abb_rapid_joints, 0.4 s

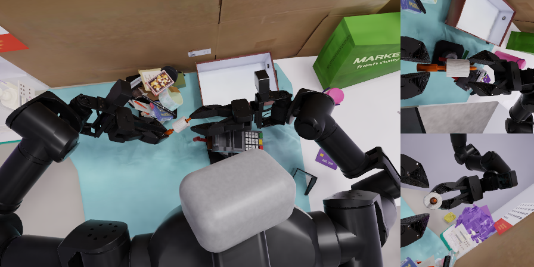R joints -9 -41 24 -123 -69 41 39, 302 44 302, -3 100 -3, 80 0 -60, 44. L joints -28 71 -21 -134 64 65 -52, 284 131 281, -17 -74 -65, -90 -15 40, 14. Camera 139 44 1116, 16 -2 -99, -12 -99 0
T_ROB_R: MoveAbsJ [-9.4,-41.4,23.6,-123.1,-69.3,41.5,39.0], vmax, fine, tool0;
T_ROB_R: g_MoveTo 44.2;
T_ROB_L: MoveAbsJ [-28.5,71.1,-20.7,-133.5,63.9,64.8,-51.9], vmax, fine, tool0;
T_ROB_L: g_MoveTo 13.5;

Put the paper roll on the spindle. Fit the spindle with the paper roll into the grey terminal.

T_ROB_R: MoveAbsJ [-3.9,-57.4,13.5,-123.2,-66.0,39.4,55.1], vmax, fine, tool0;
T_ROB_R: g_MoveTo 45.1;
T_ROB_L: MoveAbsJ [-29.2,66.8,-15.8,-131.7,80.6,74.0,-40.1], vmax, fine, tool0;
T_ROB_L: g_MoveTo 0.0;
